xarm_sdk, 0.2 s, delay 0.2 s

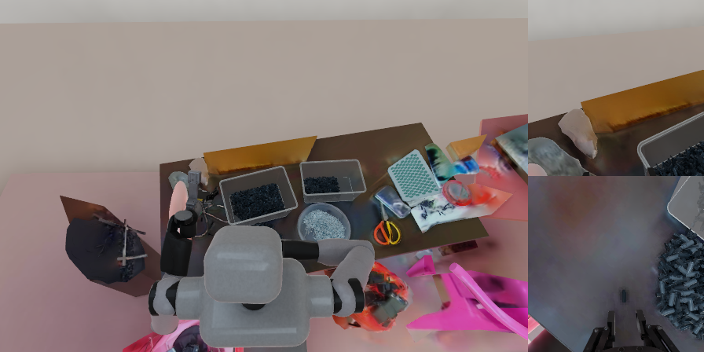R 218 26 55, 18 24 -95, 79 -61 0, 25. L 469 216 192, 81 -11 -57, -14 -99 -2, 70. Camera -102 -24 1284, 50 0 -87, -1 -100 0
right.set_servo_cartesian([217.7, 26.1, 54.6, -179.8, -17.5, 52.2])
right.set_gripper_position(301)
left.set_servo_cartesian([468.8, 216.4, 192.0, -178.5, -55.2, -9.5])
left.set_gripper_position(850)

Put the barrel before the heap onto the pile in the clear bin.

right.set_servo_cartesian([221.1, 29.6, 49.2, -180.1, -17.2, 51.7])
right.set_gripper_position(286)
